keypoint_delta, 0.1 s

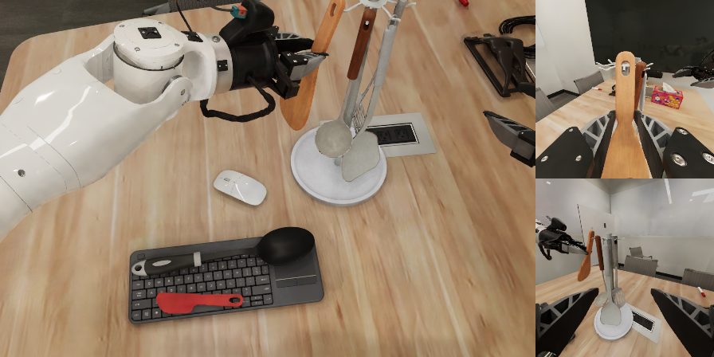R 330 455 416, -62 17 76, 77 0 63, 82. L 65 438 504, 83 29 47, 50 -1 -87, 26. Camera 800, 0 84 55, 100 0 0

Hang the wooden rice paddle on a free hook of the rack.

R500500500496500497503500503 L505504506487501522513500477
